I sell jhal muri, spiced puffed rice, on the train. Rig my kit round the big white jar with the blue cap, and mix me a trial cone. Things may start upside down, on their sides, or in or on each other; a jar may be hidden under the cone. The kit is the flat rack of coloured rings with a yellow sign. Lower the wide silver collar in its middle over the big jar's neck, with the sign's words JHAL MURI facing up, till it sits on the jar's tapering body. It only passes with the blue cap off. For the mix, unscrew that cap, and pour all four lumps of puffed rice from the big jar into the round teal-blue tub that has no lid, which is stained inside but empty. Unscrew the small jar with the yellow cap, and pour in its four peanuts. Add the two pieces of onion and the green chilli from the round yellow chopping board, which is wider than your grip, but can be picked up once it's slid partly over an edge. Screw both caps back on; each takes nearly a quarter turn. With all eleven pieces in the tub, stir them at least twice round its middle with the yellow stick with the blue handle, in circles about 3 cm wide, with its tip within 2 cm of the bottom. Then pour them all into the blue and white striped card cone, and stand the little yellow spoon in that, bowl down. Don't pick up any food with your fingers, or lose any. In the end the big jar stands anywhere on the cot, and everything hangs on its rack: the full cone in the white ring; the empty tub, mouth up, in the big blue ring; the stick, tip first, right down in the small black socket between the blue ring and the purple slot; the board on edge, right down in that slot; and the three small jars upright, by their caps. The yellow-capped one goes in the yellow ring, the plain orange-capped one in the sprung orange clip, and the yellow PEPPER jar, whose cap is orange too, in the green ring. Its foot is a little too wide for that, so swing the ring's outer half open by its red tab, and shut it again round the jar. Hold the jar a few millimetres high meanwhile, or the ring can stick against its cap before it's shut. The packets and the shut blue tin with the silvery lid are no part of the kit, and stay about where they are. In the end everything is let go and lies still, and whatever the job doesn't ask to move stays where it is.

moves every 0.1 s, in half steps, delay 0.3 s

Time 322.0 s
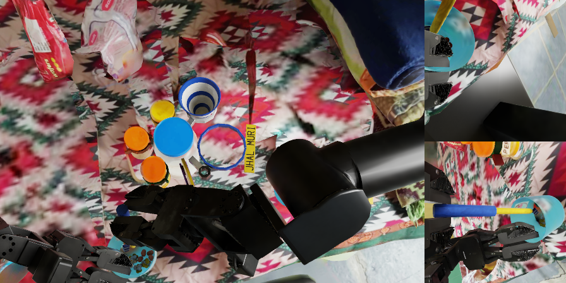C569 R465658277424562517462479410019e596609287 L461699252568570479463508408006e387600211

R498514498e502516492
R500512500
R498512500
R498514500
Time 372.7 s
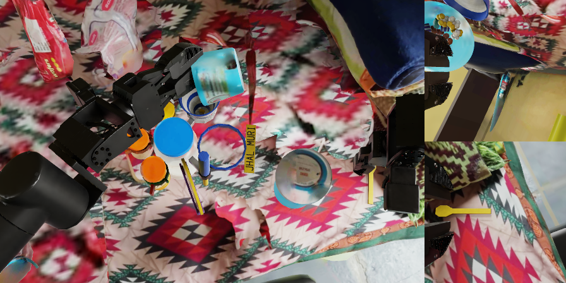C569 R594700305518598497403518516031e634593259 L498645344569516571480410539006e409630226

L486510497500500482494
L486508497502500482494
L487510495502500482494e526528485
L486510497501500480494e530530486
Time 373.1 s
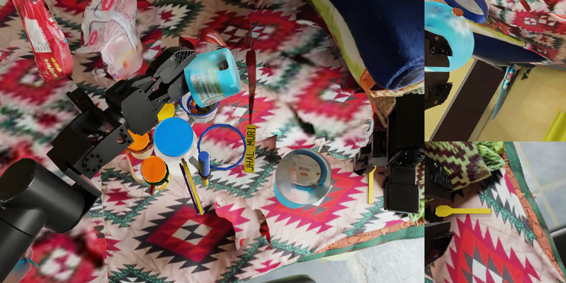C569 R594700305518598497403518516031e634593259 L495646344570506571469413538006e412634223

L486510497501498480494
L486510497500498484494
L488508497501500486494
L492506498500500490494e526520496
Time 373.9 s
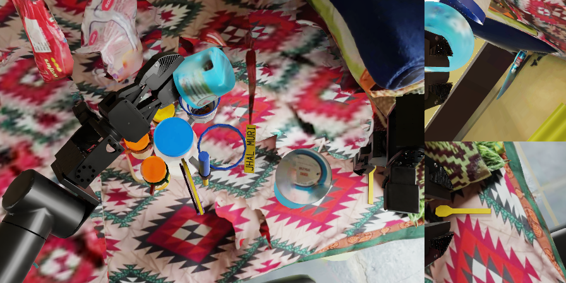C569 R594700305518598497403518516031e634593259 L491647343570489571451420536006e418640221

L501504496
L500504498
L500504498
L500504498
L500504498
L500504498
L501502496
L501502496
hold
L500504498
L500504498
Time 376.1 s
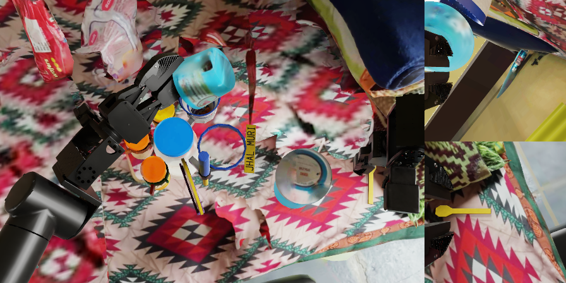C569 R594700305518598497403518516031e634593259 L492649343570493571455419537006e419641220

L529480500497502538494e500496510
L525478506498500536494
L530480505497500538494
L534482506497500538494
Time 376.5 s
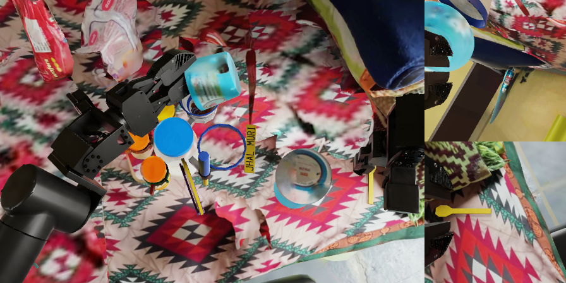C569 R594700305518598497403518516031e634593259 L497647343569516570479411541006e417639221

L536482504498502536495
L536486504498502536495
L534486506497500538495
L536486506497502538495
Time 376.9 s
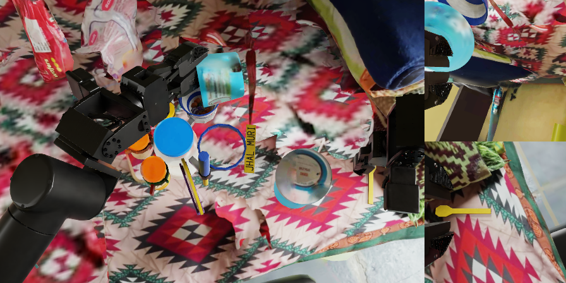C569 R594700305518598497403518516031e634593259 L502646344562537569504411545006e418637228

L536486506497502538495
L533488507497500538495e542480561
L533482501500504537495e539476556
L531476497500508535495
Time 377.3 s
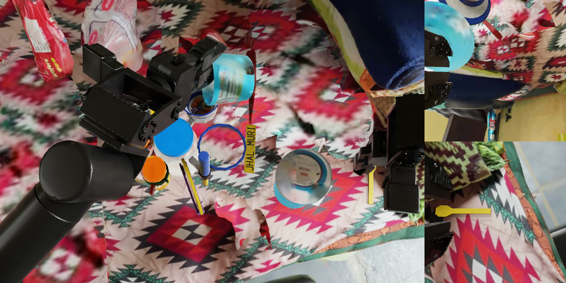C569 R594700305518598497403518516031e634593259 L508645345549556567529417548006e423633238

L521464490503512533495
L516452483505518532495
L510442476507522532495
L509438471507524530495
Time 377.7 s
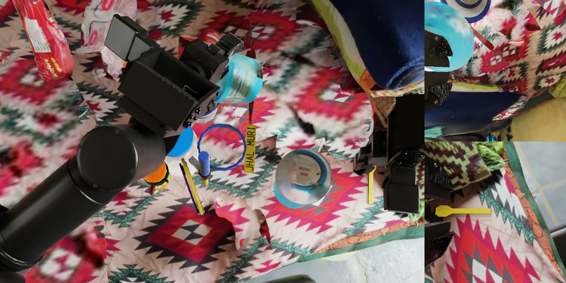C569 R594700305518598497403518516031e634593259 L513642343536568564551428547006e428627249

L509448469507526530495
L505460470507526530495e477432528
L503478470507524530495e474430523
L501488469509524531495
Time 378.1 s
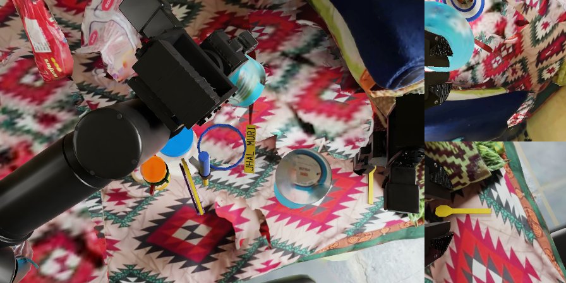C569 R594700305518598497403518516031e634593259 L516632337531573561573440534006e427617256

L502498466507524530495
L501498467506524530495
L503514470506524530495e490440516
L505528470507524530495e491440514
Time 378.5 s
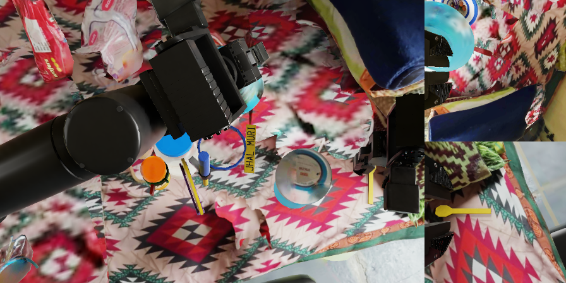C569 R594700305518598497403518516031e634593259 L517629331527576560587454519006e424607260

L498550471506522530495
L499562475504520526495
L501558480504514519495
L502560482502514517495
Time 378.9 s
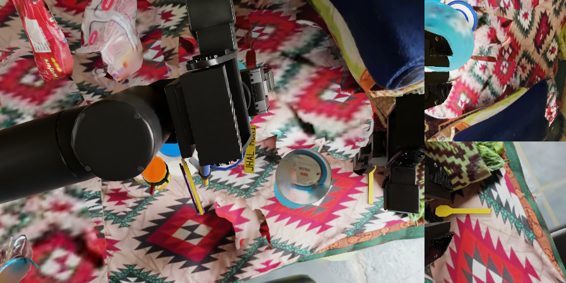C569 R594700305518598497403518516031e634593259 L518635324521578558597475499006e423598262

L502564480502514517495e505490505
L502566482503512515495e507490506
L500544490504508511495
L500536492502506509495
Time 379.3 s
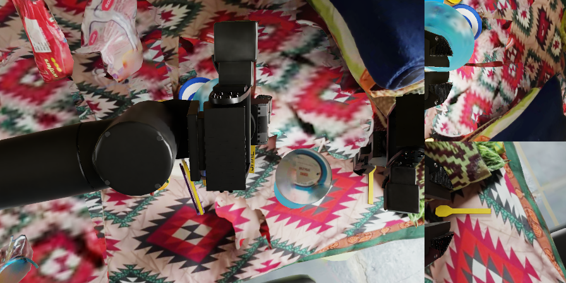C569 R594700305518598497403518516031e634593259 L518648320517580558599488489006e424598263

L499532494501506506495
L499532494501504506495
L499526496e505492505
L501520496501502504495e505486505
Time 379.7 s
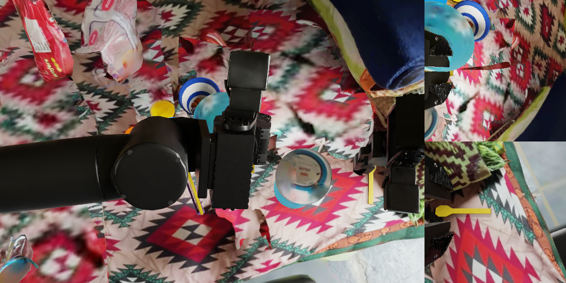C569 R594700305518598497403518516031e634593259 L519655318515580558598494483006e426598263

L498514498
L500512500502502502495
L498514500502502502495
L498516498
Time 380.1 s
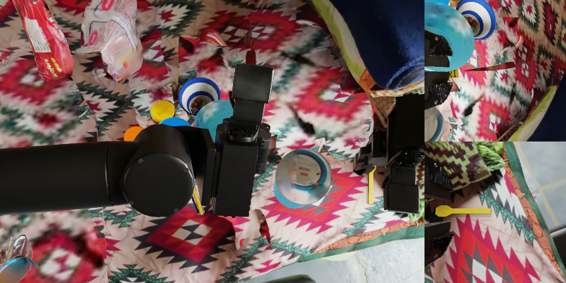C569 R594700305518598497403518516031e634593259 L519660316513580559598497481006e426597264

L500514498500502502495
L500508498e503488505
Le501486504
hold
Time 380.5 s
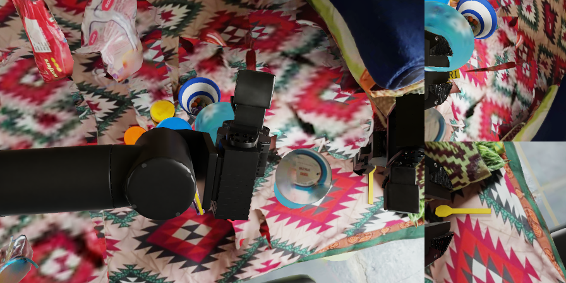C569 R594700305518598497403518516031e634593259 L519662316513580559598498480006e427597264

hold
hold
hold
hold
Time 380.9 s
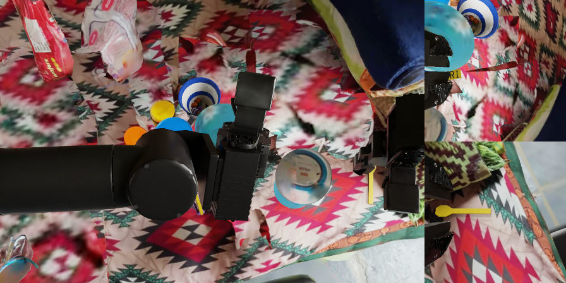C569 R594700305518598497403518516031e634593259 L519663316513580559598499480006e427597264

L500506502
L500512502498500502495
L498516502
L498514500
L498512502
L496510507
